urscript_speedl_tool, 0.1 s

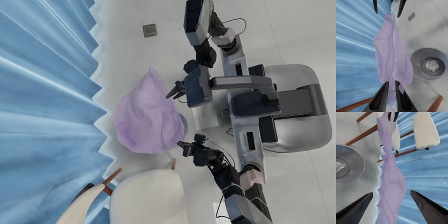R 17 736 188, -76 48 -44, -48 -87 -13, 71. L 55 743 -28, -72 64 29, 68 72 10, 12. Camera 1298, 0 99 15, 100 0 0

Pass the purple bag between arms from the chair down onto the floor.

speedl(in_tool([0.001, -0.004, 0.044, 0.00, 0.00, 0.00]), a=5) # right
rq_move(75) # right
speedl(in_tool([0.000, 0.000, 0.000, 0.00, 0.00, 0.00]), a=5) # left
rq_move(255) # left
